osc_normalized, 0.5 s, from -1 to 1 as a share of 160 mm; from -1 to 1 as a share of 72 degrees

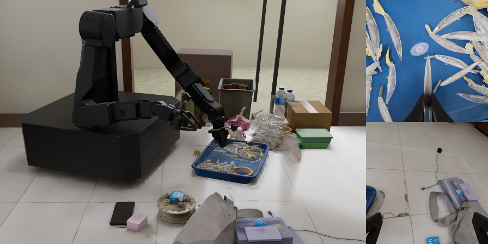R 438 -230 303, 94 1 -35, 11 -96 27, 99. L 453 136 80, 26 -10 -96, -34 -94 0, 7. Camera 904 -1666 876, -32 88 -34, 94 34 0

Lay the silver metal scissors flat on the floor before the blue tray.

[0.000, 0.000, 0.000, 0.000, 0.000, 0.000, -0.99, -0.011, -0.008, -0.005, 0.000, 0.002, 0.005, 0.97]
